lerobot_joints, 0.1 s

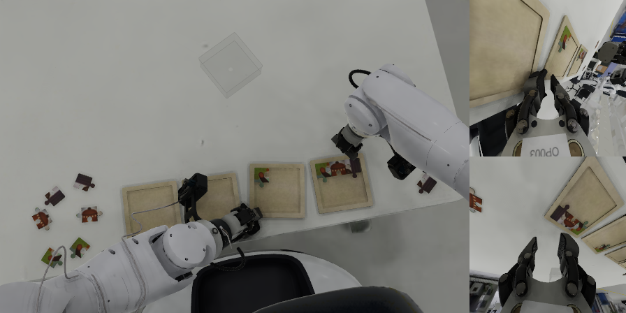R joints -38 -60 11 -58 154 2 -65, 452 -235 50, -1 0 -100, -55 83 1, 42. L joints 45 -67 18 -71 -54 1 3, 348 -20 16, 30 -65 -70, 29 -64 71, 6. Camera 131 59 1392, 24 -4 -97, -18 -98 0
{"right_j1.pos": -38.4, "right_j2.pos": -59.7, "right_j3.pos": 10.5, "right_j4.pos": -57.6, "right_j5.pos": 154.3, "right_j6.pos": 1.8, "right_j7.pos": -64.8, "right_grip.pos": 37, "left_j1.pos": 45.1, "left_j2.pos": -67.2, "left_j3.pos": 17.7, "left_j4.pos": -70.8, "left_j5.pos": -53.6, "left_j6.pos": 1.2, "left_j7.pos": 2.6, "left_grip.pos": 5}

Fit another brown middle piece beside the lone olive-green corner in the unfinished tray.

{"right_j1.pos": -39.4, "right_j2.pos": -57.5, "right_j3.pos": 12.5, "right_j4.pos": -56.2, "right_j5.pos": 156.4, "right_j6.pos": -1.5, "right_j7.pos": -63.7, "right_grip.pos": 37, "left_j1.pos": 45.1, "left_j2.pos": -67.2, "left_j3.pos": 17.7, "left_j4.pos": -70.8, "left_j5.pos": -53.6, "left_j6.pos": 1.2, "left_j7.pos": 2.6, "left_grip.pos": 7}
